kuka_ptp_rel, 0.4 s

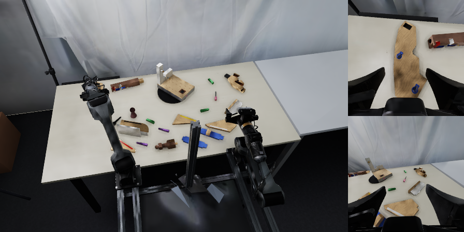R joints -2 0 -1 -1 21 4, 175 -304 190, 98 -5 -22, -6 -100 -4, 98. L joints 18 128 -95 -11 33 21, 526 439 69, 50 5 -87, 7 -100 -2, 98. Camera -560 166 1146, 62 -12 -78, -18 -98 0

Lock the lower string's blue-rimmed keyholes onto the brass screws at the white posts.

L: PTP_REL {A1 -0.11, A2 1.97, A3 -1.12, A4 -0.16, A5 -0.84, A6 0.14}
